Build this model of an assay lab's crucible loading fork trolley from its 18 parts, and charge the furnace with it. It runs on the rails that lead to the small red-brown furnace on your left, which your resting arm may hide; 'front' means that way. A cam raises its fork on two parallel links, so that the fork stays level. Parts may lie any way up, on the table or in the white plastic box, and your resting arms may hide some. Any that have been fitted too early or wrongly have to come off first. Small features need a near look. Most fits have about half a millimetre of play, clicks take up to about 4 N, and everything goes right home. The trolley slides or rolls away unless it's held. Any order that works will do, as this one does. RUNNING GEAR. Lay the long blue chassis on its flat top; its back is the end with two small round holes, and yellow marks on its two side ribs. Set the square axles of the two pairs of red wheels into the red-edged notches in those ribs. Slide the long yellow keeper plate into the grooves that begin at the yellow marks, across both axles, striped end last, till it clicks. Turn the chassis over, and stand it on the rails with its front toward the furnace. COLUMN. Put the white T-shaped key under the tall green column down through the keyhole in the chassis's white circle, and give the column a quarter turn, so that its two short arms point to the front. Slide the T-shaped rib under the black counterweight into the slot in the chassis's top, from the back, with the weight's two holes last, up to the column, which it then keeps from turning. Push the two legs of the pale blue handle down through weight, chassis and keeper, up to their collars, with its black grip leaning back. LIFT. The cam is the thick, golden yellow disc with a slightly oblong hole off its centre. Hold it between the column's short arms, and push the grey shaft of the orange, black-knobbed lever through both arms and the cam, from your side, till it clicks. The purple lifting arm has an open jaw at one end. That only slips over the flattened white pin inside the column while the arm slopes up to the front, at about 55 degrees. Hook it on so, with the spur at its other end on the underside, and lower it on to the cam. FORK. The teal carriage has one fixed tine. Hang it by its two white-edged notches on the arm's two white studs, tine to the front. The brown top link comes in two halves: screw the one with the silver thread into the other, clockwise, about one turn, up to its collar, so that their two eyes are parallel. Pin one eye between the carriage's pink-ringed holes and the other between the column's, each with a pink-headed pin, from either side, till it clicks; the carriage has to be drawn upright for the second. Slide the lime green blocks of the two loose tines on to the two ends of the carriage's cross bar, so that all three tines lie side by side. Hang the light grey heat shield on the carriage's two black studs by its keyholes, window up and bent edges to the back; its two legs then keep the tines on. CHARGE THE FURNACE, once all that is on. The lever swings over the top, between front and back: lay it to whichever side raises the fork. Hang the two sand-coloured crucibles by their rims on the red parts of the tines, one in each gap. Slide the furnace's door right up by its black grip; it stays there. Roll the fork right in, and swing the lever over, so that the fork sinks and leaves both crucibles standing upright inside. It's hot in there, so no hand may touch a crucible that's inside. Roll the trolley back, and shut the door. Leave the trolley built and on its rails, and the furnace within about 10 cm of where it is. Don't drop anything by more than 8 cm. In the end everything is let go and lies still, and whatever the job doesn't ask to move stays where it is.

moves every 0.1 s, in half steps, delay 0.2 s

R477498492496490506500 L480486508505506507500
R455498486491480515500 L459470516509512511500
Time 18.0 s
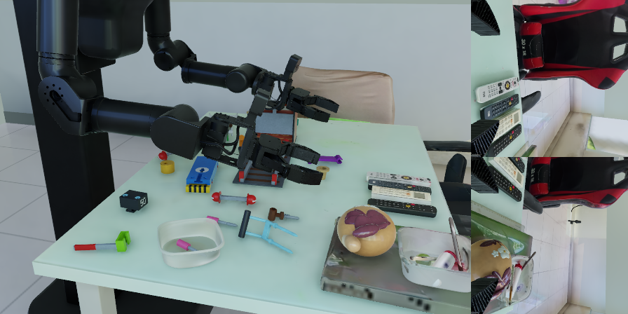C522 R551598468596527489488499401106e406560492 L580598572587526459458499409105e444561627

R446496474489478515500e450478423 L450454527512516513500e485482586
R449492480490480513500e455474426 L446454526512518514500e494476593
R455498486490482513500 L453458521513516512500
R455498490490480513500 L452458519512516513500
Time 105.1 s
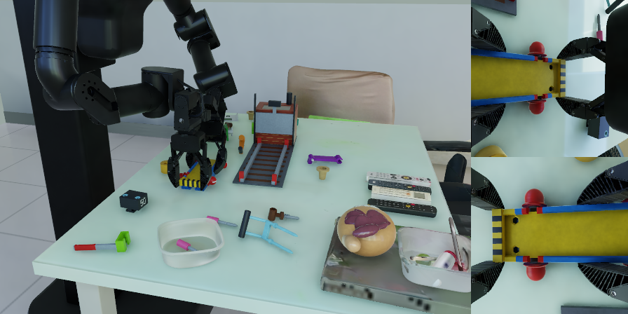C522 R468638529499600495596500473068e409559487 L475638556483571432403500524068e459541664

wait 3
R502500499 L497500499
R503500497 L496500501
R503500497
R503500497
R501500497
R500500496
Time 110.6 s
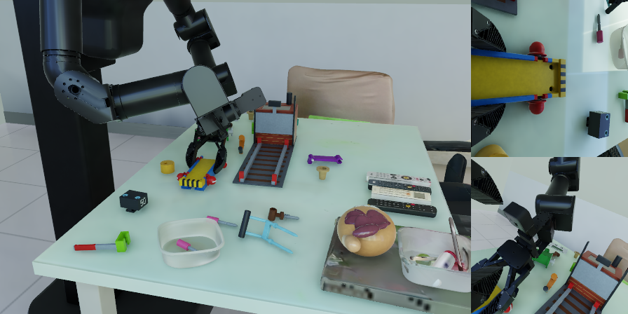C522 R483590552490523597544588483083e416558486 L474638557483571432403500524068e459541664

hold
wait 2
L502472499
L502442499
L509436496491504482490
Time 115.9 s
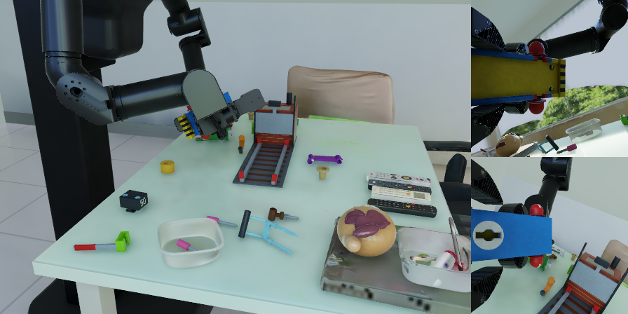C522 R483591558491521597542589485083e415559490 L483592560510477403542589483068e452539669

R497506514
R498504512
R497504510
R498506512
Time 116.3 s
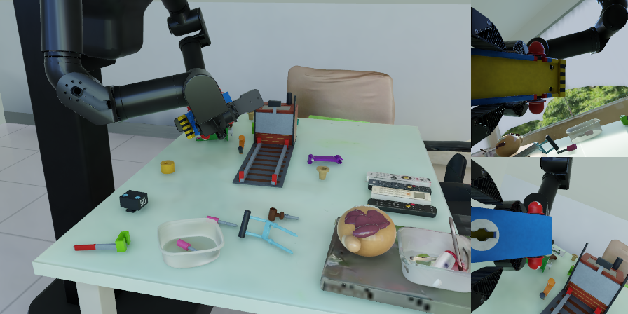C522 R482592561490521597542589485083e415559489 L483592560510477403542589483068e452539669

R497506514e503498492
R497504510e505496485
R499504498497498499460
R501502497497498499460
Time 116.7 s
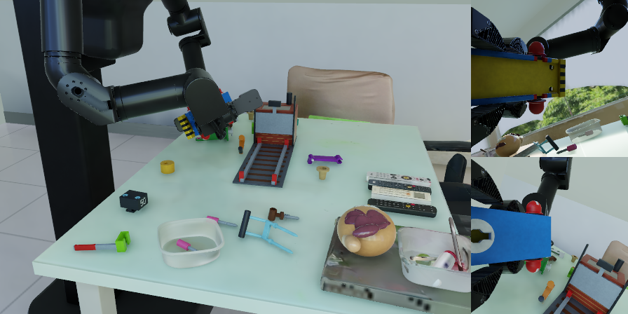C522 R482592564491521597542589485083e415559489 L483592560510477403542589483068e452539669

R501502497500500500460
R500502500500500500460
R500502500500500500460
R500502500500500500460
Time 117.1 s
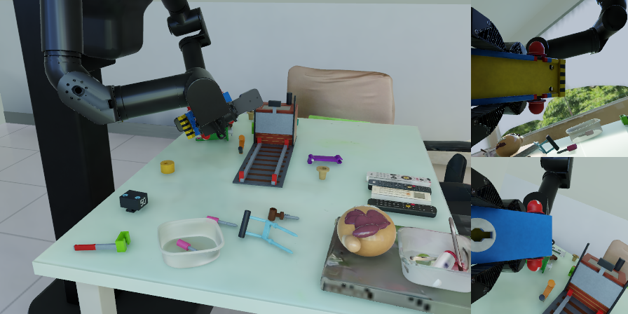C522 R482593563490521597543589485068e416559488 L483592561510477403542589483068e452538669

hold
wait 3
L500500500500500500514
L500500500500500500512
L500500500500500500510
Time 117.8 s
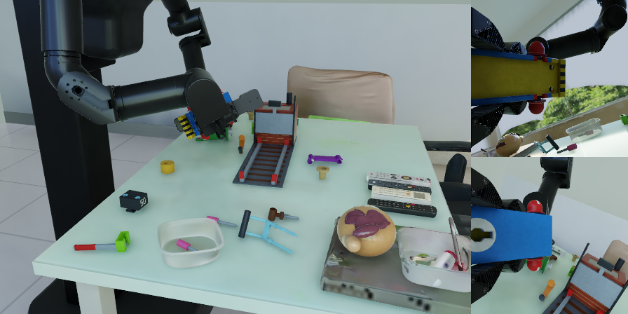C522 R482593563490521597543589485068e416559488 L483592561510478403542589484069e452538669

hold
R500496500 L501504502
R500496500 L501504502
R500496500 L501504502
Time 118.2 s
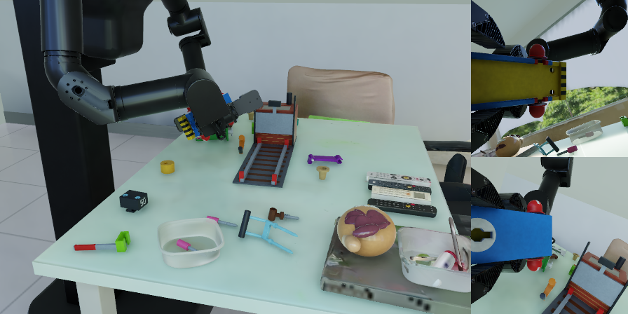C522 R482593563490522597543589484068e416559488 L483591560510477403542589483079e452538669

R500496500 L501504502
L501504502
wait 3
L497506529
L493514557
L492518572511494500500
L492514572522486500500
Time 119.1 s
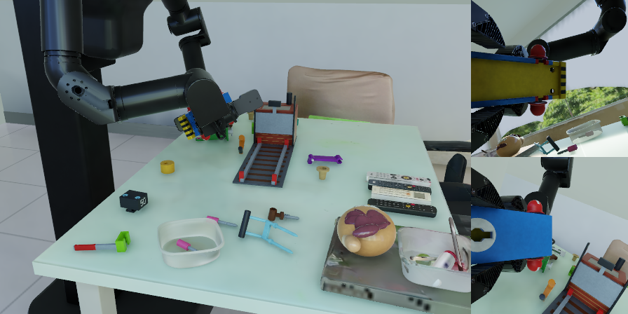C522 R482593563490522597543589485068e416559488 L482592564510477403543589483079e452537670

L492504549515490500500
R511510500494498491490e513492480 L487500538518490501477
R524518501491494482490e522490474 L493498542525482498477
R535530497484492476490 L488498550530480499482
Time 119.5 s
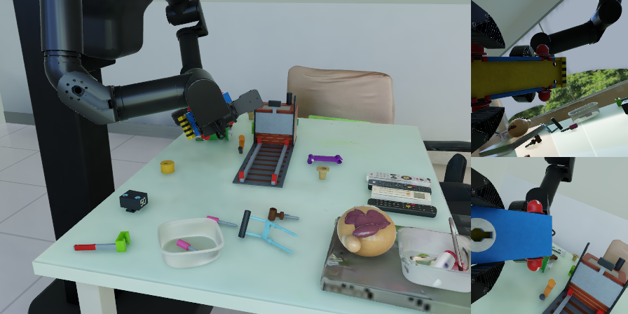C522 R482593564490522597544588484068e417558487 L482595577519491402544590500075e450527678

R539532499482492473490 L485498547529482501493
R541534501484492470490 L483498548529482501500
R543534500483492468490 L483500548530482501500
R543536500481492469490 L481498549529482501500
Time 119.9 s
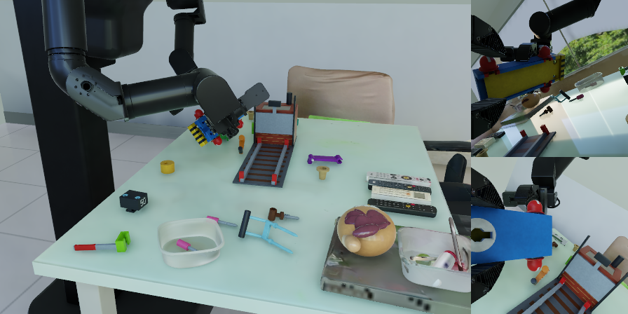C522 R489598563490533594559578479068e421557484 L481595587532510406544587524057e450516684

R543534500482492471490e529488486 L483498548529480501500
R543534500484492470490e529488486 L481500549529480501500
R544534497483490468490 L481500549529482501500
R543536500481490469490 L483500548530482501500
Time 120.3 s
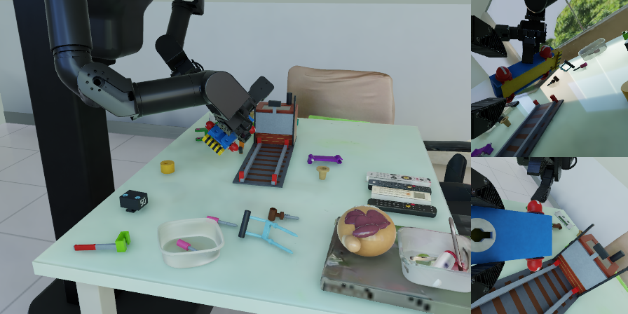C522 R497605563494546589576560474068e426555483 L480596597546530416539578549056e452506687

R544534502481492469490 L485500547530480501500
R545530504484492470490 L485500549529480501500
R545530504484492470490 L485500549529480501500
R546532501483492468490 L485500549529480501500
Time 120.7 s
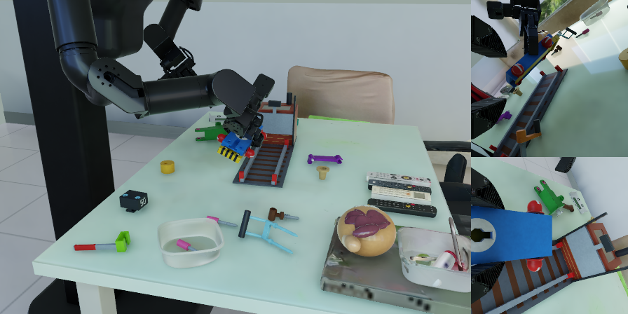C522 R506612563500558582589538473068e430554482 L478596608557547433531564571056e453501689

R544532502484492470490 L485502547529480501500
R541532501485492474490e525490498 L487510548530482501500
R538528504488492475490e525488498 L487518548528482500500
R530532499487494479490 L486534546528480500500
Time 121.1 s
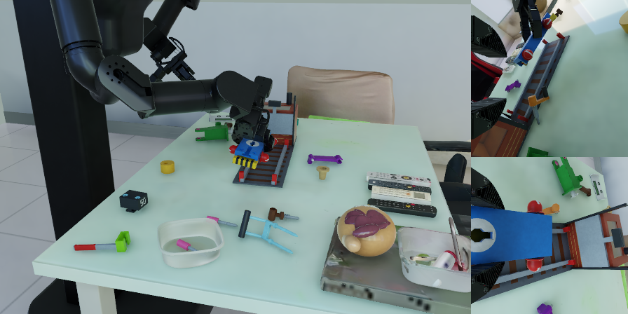C522 R515620563509566574596513476068e433553484 L476597621567561457518543589056e452500689

R523536497490496485490 L487548548530480501500
R514530503496498491490 L494556539525484498500
R510524503 L498560531521486498500
R506522500 L498558527518488497500
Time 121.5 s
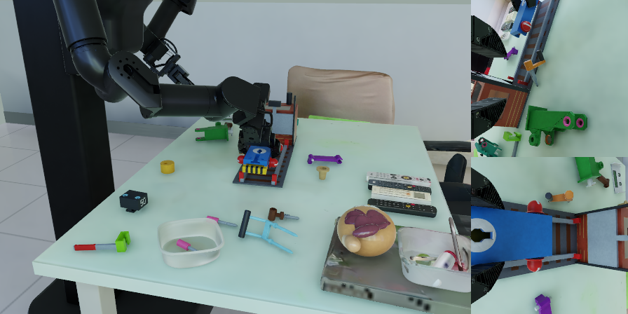C522 R519626563514569571598502479068e436552485 L474606631571567480505523597056e447506688

R504512500 L499560524516490498500
R507502501e511492491 L499560524514490498500
R507498501e511490489 L501550519513492499500
R507500495 L502540514510494498500
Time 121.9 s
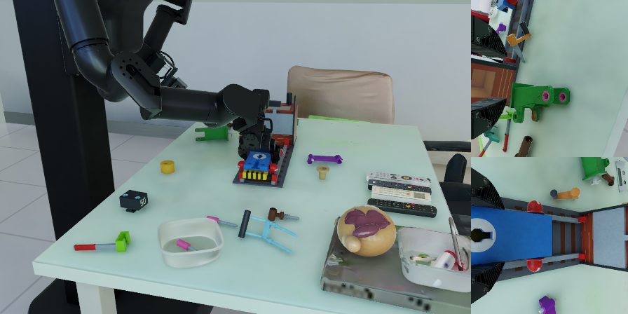C522 R519629563514569571598502478068e437552486 L473617636573568494498512599056e441513686

R506500498 L501534513508494499500
R506498500 L499528509506496500500
R504498500 L500522506504496500500
L501514504
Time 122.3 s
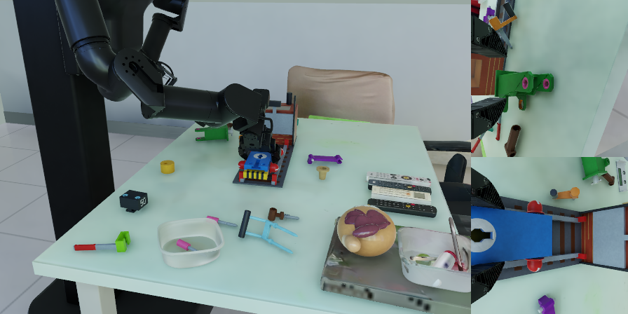C522 R520629563515570570598501479068e438551485 L473626640573568502493505600056e436520684

L501512502502498499500
L501514504
Re509492490 L500514504504498499500
Re511492489 L501514504
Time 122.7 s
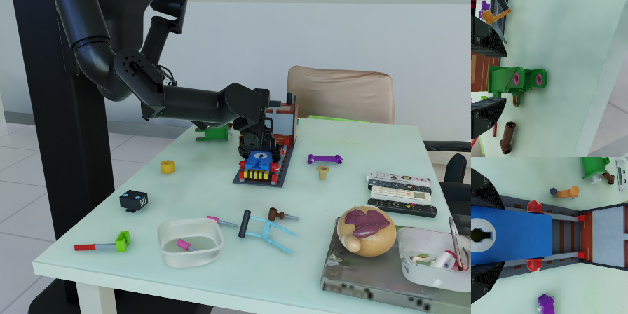C522 R520629563515569570598501479068e439551484 L472629641573568505491503600056e435522682

R500502496 L501514502503498501500
L502508499
Le488502498
Le488500498
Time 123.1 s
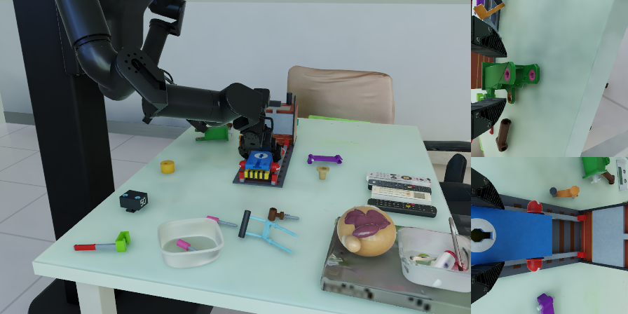C522 R520629563515570570598500479068e439550483 L472631642573568507490500599056e433524681

hold
L499500496
L499500496
L499500496
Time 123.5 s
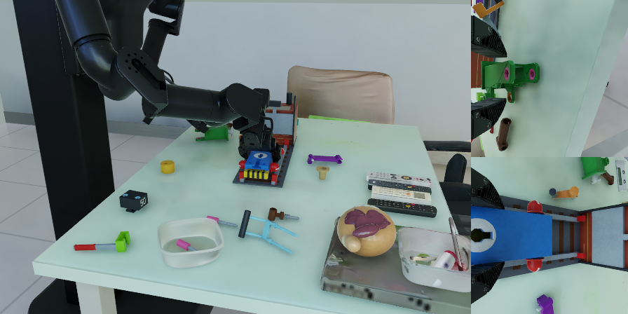C522 R520629563515569570598501479068e439550483 L473631642573568508490500599056e433523681

hold
hold
hold
hold
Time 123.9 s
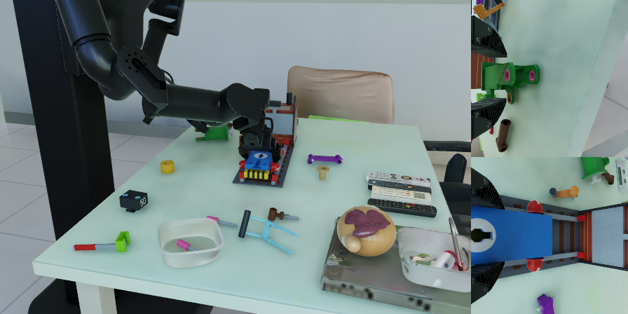C522 R520629563515569570598501479068e440550483 L473631642573568507490500599056e432523681

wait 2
R501500502
R503502503
R503506503
R501510504
R500508504
R499508503
R500510504
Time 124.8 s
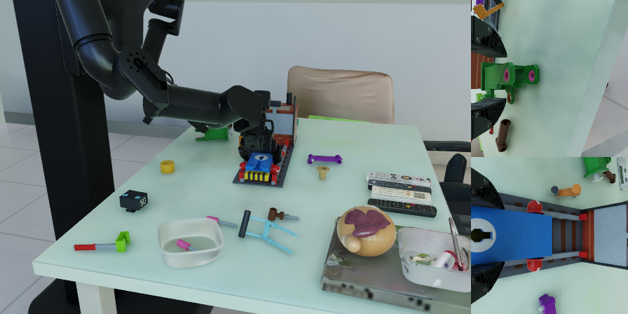C522 R521630563515570570598501478068e440550484 L473631642573568507490500599056e432523681

R499508503e511494500
R500508504e513492499
R503512501
R500510500
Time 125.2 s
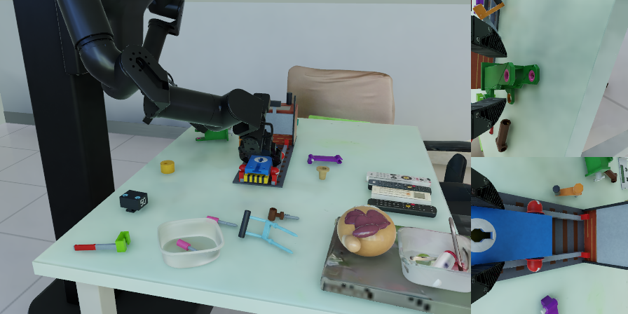C522 R520632563515569570598501478068e441550485 L473631642573568507490500599056e432523681

R500504504
R500504504
R499506503
R498508501
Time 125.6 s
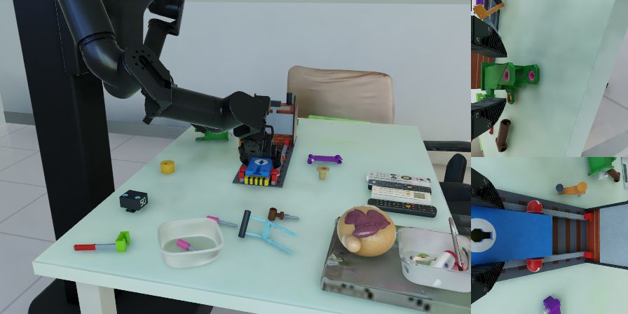C522 R521634563515569570598501478068e442549485 L473631642573568507490500599056e432523681

R498508501
R497506499
R499506496
R499506496
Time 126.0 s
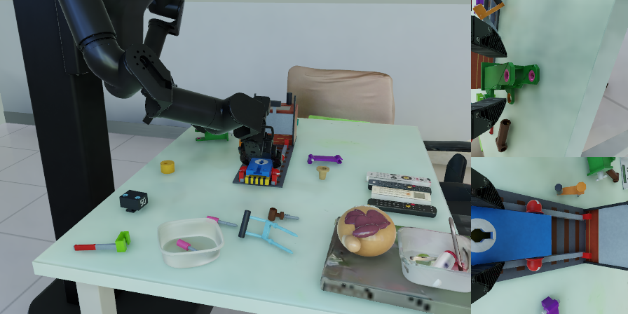C522 R521634564515569571598500479068e442549486 L473631642573568507490500599056e432523681

R499506496
R499506496
R499506496
R499506496
R499506496
R499506496
R499506496498500501514
R499506496498500501514
R498506494498500501512
R497502499500500500506
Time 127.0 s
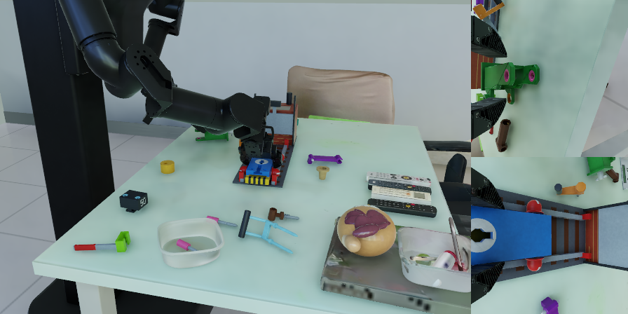C522 R521635564515569570598500479075e442549486 L473631642573568507490500599056e432523681

hold
hold
hold
hold
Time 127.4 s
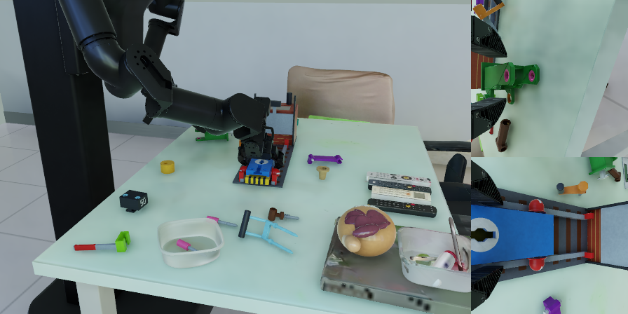C522 R521635563515569570598500479081e442549484 L473631642573568507490500599056e432523681

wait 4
R496478480
R492458460
R500444446499500503500
R504438447497500503500
R526456472497500503500
R535478497495498504500
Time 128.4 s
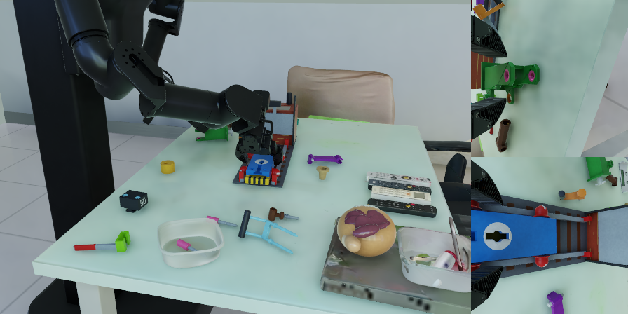C522 R519626554514571570598502479081e440547478 L473631642573568507490500599056e432523681

R533490508496500506500
R527494504
R516498502
R512498504499498503500
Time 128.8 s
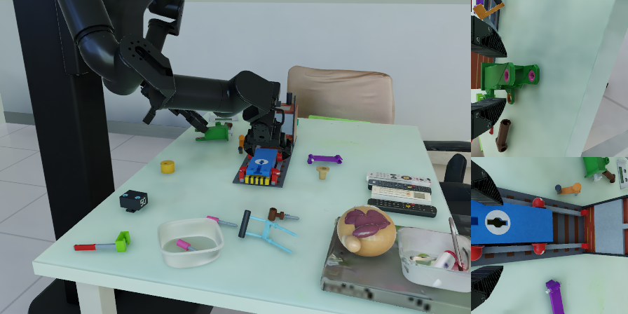C522 R525623554512573568598504479081e445545478 L473631642573568507490500599056e432523681

R513496506497498503500
R517494504
R517496504497500503500
R516498502
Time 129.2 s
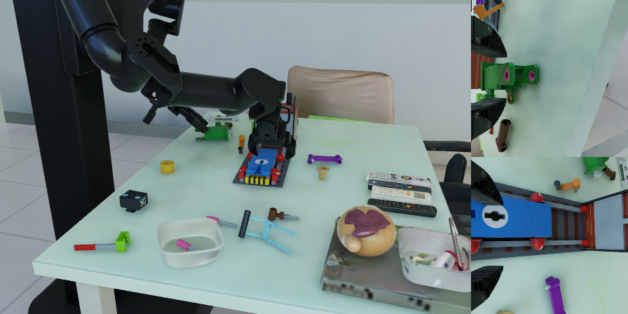C522 R528622554510574567598505479081e448544480 L473631642573568507490500599056e432523681

R510496503
hold
hold
hold
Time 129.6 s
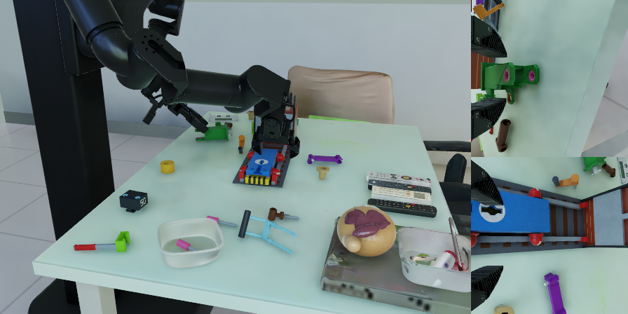C522 R530622555510574566598506479081e450543482 L473631642573568507490500599056e433524681

L513512501
L524520501
L529518503501498497500
L525514503
L519514503
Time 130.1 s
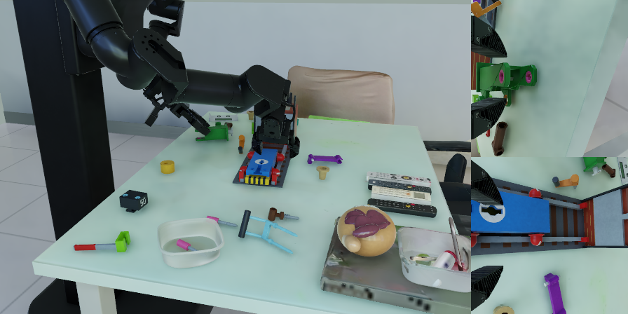C522 R530622555509574566598506479081e450543482 L476634642573568507489501599056e433525681

L517512504
L514512503
L512506502
L512506504
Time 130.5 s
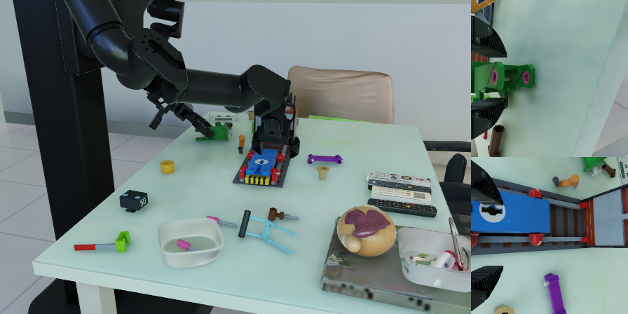C522 R530622555509574566598506479081e450543482 L478636642573568508489501599056e433527680

L512508504
L514510503
L510506503502500499460
L505502502502500499460
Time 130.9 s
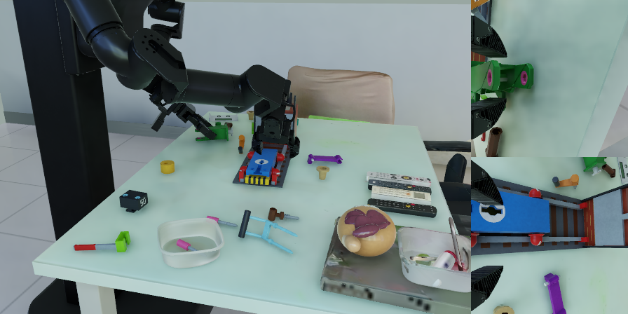C522 R530622555509574566598506479081e450543482 L480638642573568508489501599056e433527679

L501500504502500499460
L501500504500500500465
L501500504500500500465
L501500504500500500465
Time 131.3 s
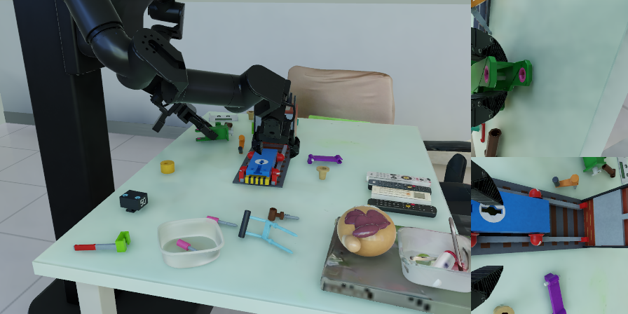C522 R530622555509574566598506479081e450543482 L481638642573568508489500599036e433528679

hold
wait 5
R497500476496498500500 L499472498
R493500451492498497500 L501444497
R493500434489498494500 L504434479494496507490
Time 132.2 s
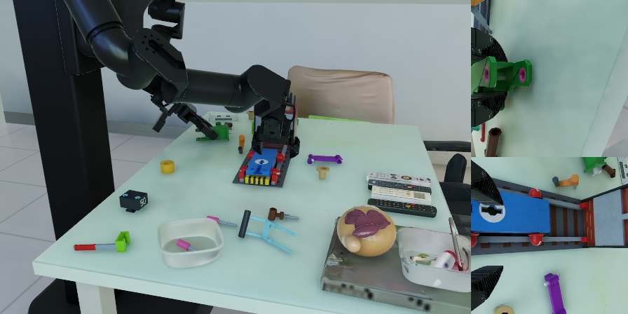C522 R529622554509575566598506480081e449542481 L481637642573568508489500599036e434527680

R488502434489498494500 L509436464487492512490
R487502441490496496500 L513438458484490513490
R486504439488496496500 L515440457484490515490
R488504438490496496500 L517440452484490515490
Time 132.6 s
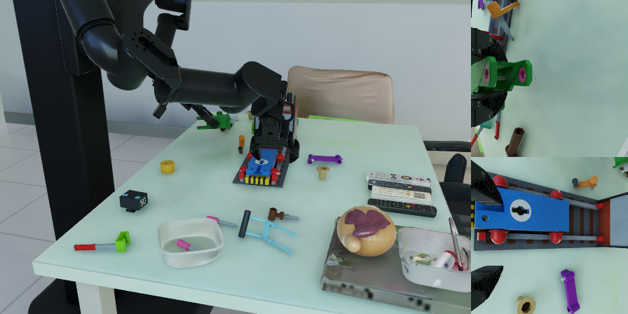C522 R527622540510579560598501481081e446541473 L483624638568573508483505599036e442517685

R490506439490498496500 L521440451484488513490
R492522447490498497500 L524446447481486516490
R492536458492498497500 L526450442480486519490
R494532468 L524458452483492511490
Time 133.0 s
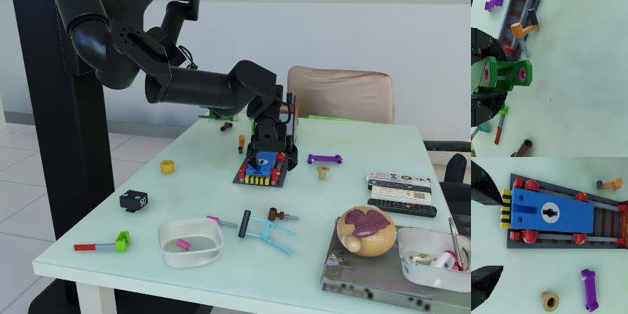C522 R525624529511583554599497483081e443539467 L485614630557582506473512595036e450509687

R491536473496500500500 L525466449482490514490
R495540478 L524472443480484521490
R494540481497500499500 L539470426475484519490
R496534484497500497500 L537478427475484519490
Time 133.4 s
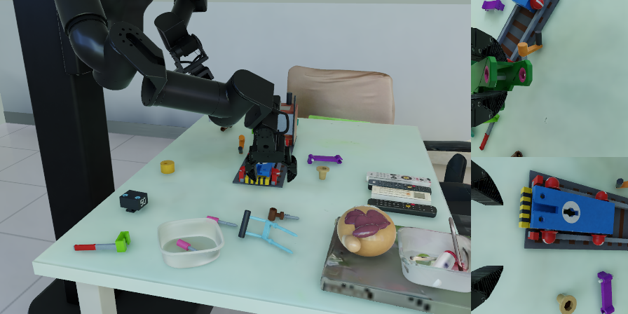C522 R525630524512585552599496484081e442539467 L488609623546589502463518591036e455504687

R497520493 L539484430475484519490
R496508500 L537488427475482519490
L539488430477482518490
L537492431476482521490
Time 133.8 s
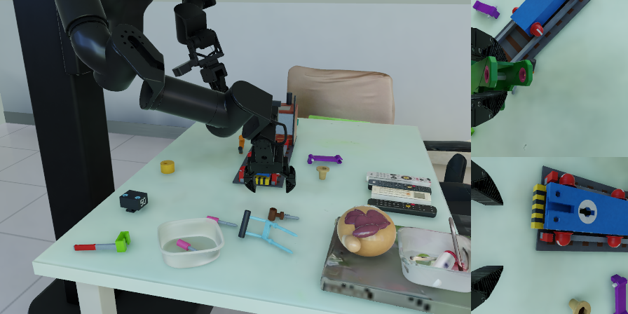C522 R524636521513586550599495484081e442540468 L494606608529595490446525580036e458507686

L540492434475482519490
L542490433477482518490
L538492435478482520490
L538494433476482521490
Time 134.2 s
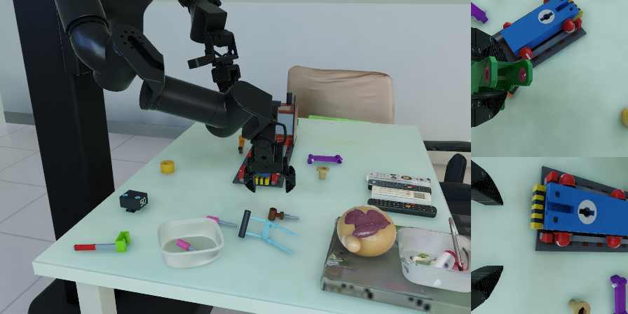C522 R524636521513586550599494484081e442540468 L499606595515596478431526568036e459515682

L537494436476482521490
L535494436478482520490
L535494438479482522490
L535494436477482522490
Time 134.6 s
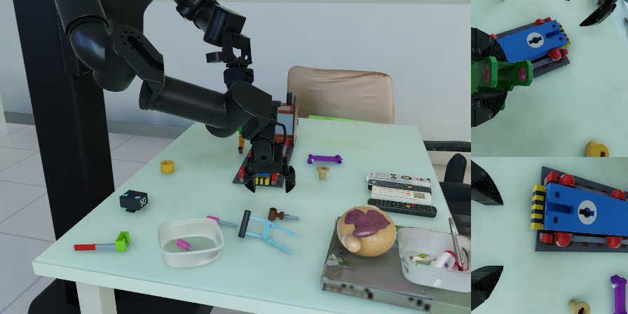C522 R524636521513586550599494484081e442540468 L505606582503593463419523554036e460526676

L537494436477482522490
L532496435477482522490
L533496437479482522490
L531496438479482522490
